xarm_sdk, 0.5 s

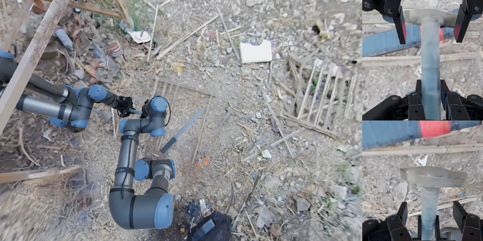R 300 -114 183, -17 44 -88, -94 -34 1, 63. L 277 -49 162, 12 -36 -93, -95 -33 0, 26. Camera 187 -471 1294, 18 11 -98, 53 -85 0
right.set_servo_cartesian([300.3, -114.3, 182.8, 179.6, 27.9, -70.1])
right.set_gripper_position(607)
left.set_servo_cartesian([277.0, -48.8, 162.0, -179.9, -22.2, -71.0])
left.set_gripper_position(249)

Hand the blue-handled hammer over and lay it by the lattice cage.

right.set_servo_cartesian([308.7, -231.1, 202.3, 179.9, 27.9, -48.4])
right.set_gripper_position(610)
left.set_servo_cartesian([280.9, -30.9, 156.9, -180.0, -22.2, -62.5])
left.set_gripper_position(0)
